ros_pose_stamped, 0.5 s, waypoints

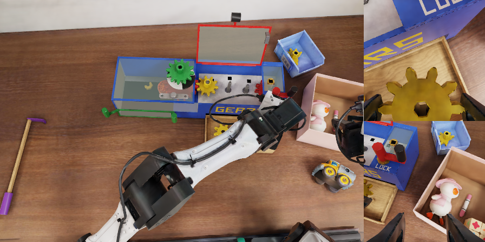R 271 -357 225, 74 15 -65, 19 -98 -1, 38. L 316 -194 90, 43 -21 -88, -47 -88 -2, 69. Camera 28 23 885, 37 -1 -93, -5 -100 -1
right_pose: {position: {x: 0.2708, y: -0.3575, z: 0.2252}, orientation: {x: -0.905, y: -0.085, z: -0.414, w: 0.045}}
right_gripper: {position: 0.0383}
left_pose: {position: {x: 0.3164, y: -0.1938, z: 0.0903}, orientation: {x: 0.940, y: -0.236, z: 0.240, w: 0.050}}
left_gripper: {position: 0.0687}

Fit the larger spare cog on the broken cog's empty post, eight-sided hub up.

right_pose: {position: {x: 0.2742, y: -0.3378, z: 0.2239}, orientation: {x: -0.907, y: -0.068, z: -0.403, w: 0.097}}
right_gripper: {position: 0.0380}
left_pose: {position: {x: 0.3222, y: -0.1591, z: 0.1483}, orientation: {x: 0.928, y: -0.133, z: 0.268, w: 0.220}}
left_gripper: {position: 0.0554}
